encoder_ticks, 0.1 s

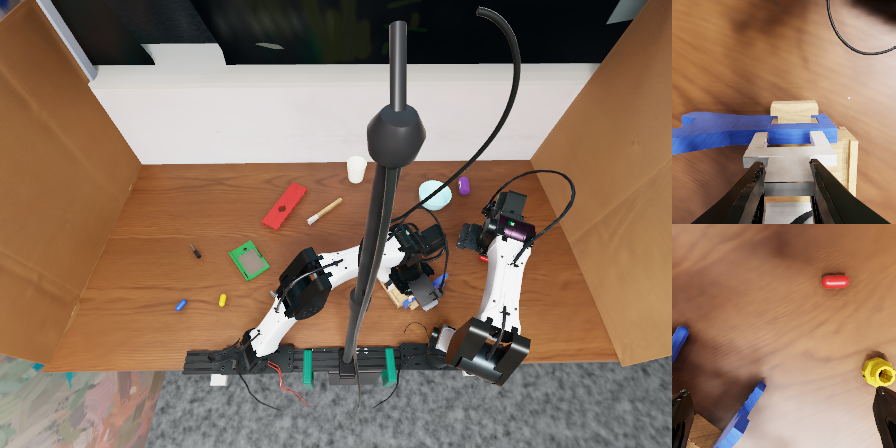R joints -23 68 69 -66 0 0, 243 -363 220, 38 -17 -91, -42 -91 0, 84. L joints -66 122 110 -65 17 87, 153 -192 135, -16 -31 -94, -46 86 -21, 19. Camera -184 42 995, 55 -2 -84, -2 -100 1
1785,2821,2830,1299,2049,2054,84,1298,3432,3295,1309,2238,3034,19

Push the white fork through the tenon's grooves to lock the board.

1785,2821,2830,1299,2049,2054,84,1297,3432,3286,1308,2249,3036,5
